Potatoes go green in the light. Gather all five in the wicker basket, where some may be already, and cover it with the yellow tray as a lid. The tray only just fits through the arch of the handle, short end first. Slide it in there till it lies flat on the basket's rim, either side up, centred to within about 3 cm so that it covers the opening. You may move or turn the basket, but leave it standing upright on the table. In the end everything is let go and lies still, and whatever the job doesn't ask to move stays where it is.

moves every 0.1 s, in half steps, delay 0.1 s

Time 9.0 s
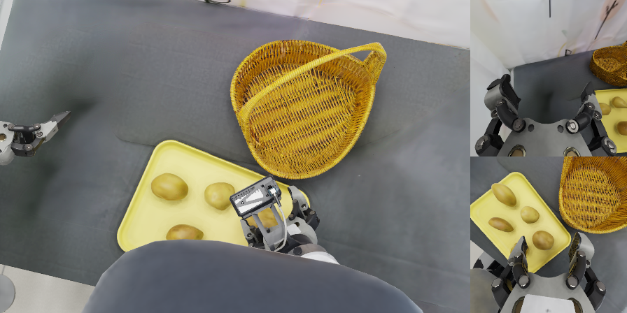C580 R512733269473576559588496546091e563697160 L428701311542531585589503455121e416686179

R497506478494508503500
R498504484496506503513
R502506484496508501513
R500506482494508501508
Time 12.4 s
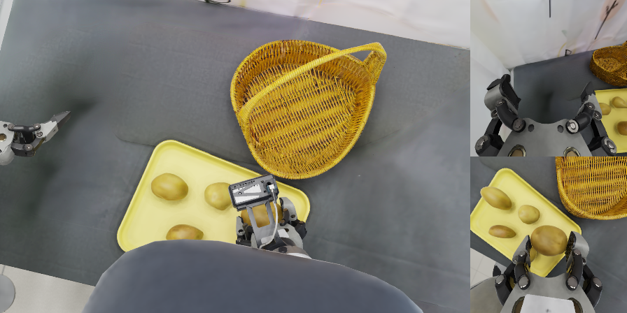C580 R510739268481581556596502528072e553697160 L428701311542531585589503455121e416686179

hold
R514472514504498499490
R529444532510498501490
R555428559518500501490
R568432567520498501490
R568456569520498499490
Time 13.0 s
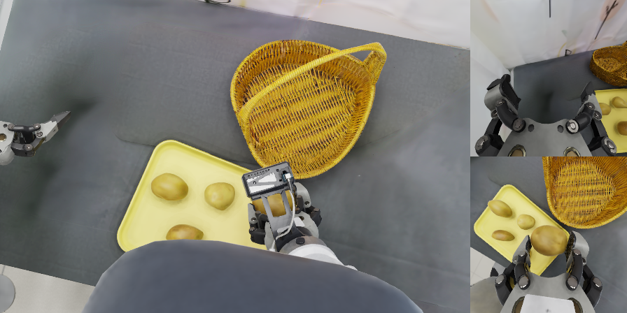C580 R518727276479575562595501531072e556699163 L428701311542531585589503455121e416686179

R558478567518500500490
R551492562514500500490
R534496540508500501490
R526508545508502499490
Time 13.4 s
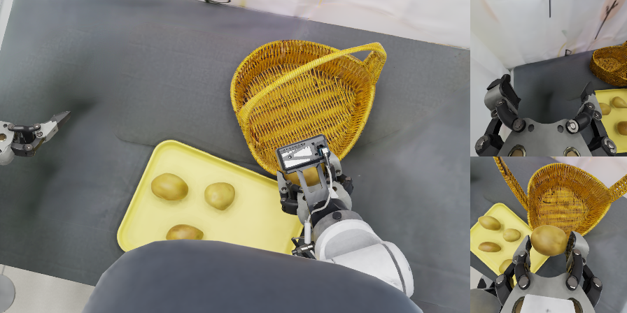C580 R526724287478569569595499532072e560700168 L428701311542531585589503455121e416686179

R520518560508502499490
R526524569508504499490
R517512548506504499490
R508518545504506499490
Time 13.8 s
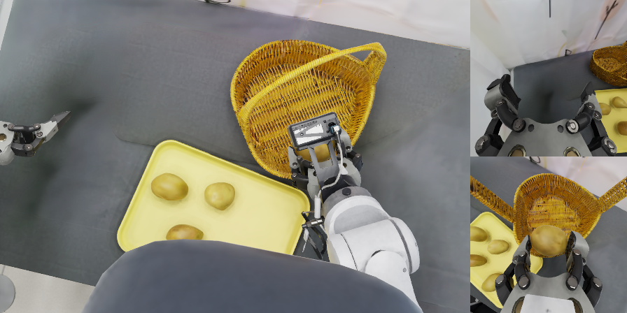C580 R531728298480565573595496530072e560702176 L428701311542531585589503455121e416686179

R504526558504506497490
R503536566502506498490
R500520546
R500522544500508500490
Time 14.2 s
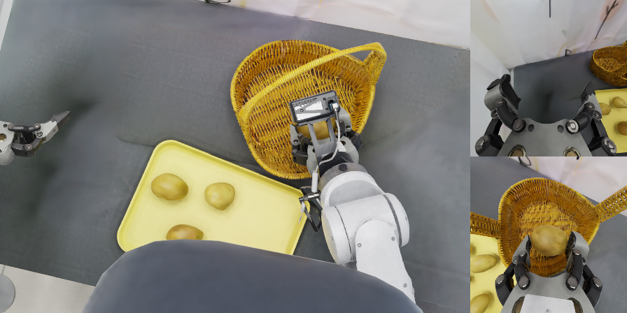C580 R532734308484565574596494526072e558703184 L428701311542531585589503455121e416686179

R502530556500512498490
R501538564498512498490
R498522545498508498490
R502524544496510499490
